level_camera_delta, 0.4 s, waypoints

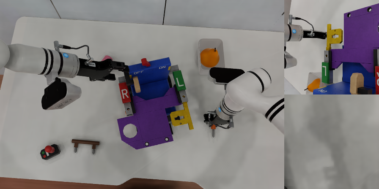R 236 890 176, -1 100 -8, 100 1 -5, 13. L -69 683 274, 69 71 16, -69 71 -14, 53. Camera 920, 0 95 30, 100 0 0

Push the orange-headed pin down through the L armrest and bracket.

R474345519528469534487 L500500500500500500501
